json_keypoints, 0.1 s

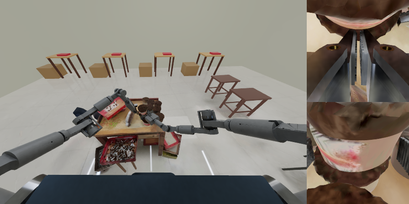R 657 98 78, 76 57 -31, 60 -80 0, 78. L 656 167 73, 15 -34 -93, -92 -39 0, 3. Base. Camera 57 2 745, 75 0 -66, 0 -100 0
{"right": {"points": [566.3, 29.5, 114.2, 627.8, 137.7, 77.7, 687.1, 59.1, 77.4]}, "left": {"points": [638.2, 207.7, 184.1, 645.3, 162.3, 72.7, 666.3, 171.2, 72.8]}, "base": [0.0, 0.0, 0.000]}

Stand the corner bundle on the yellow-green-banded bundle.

{"right": {"points": [556.1, 25.5, 118.9, 616.5, 134.7, 82.1, 677.7, 54.9, 83.1]}, "left": {"points": [638.3, 207.6, 184.3, 645.2, 162.1, 72.8, 666.7, 171.1, 72.9]}, "base": [-0.1, 0.0, 0.001]}
